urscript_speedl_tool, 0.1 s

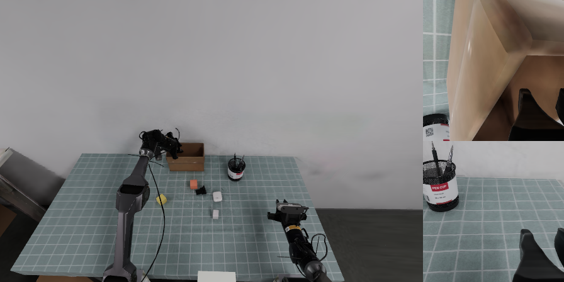R 310 774 388, 4 35 94, 100 -4 -3, 23. L -149 792 696, 42 81 41, -29 -31 90, 26. Camera 917, 2 72 69, 100 -2 0

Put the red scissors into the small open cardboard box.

speedl(in_tool([0.000, 0.000, 0.000, 0.00, 0.00, 0.00]), a=5) # right
rq_move(194) # right
speedl(in_tool([-0.078, 0.024, -0.157, -0.21, -0.08, 0.10]), a=5) # left
rq_move(189) # left
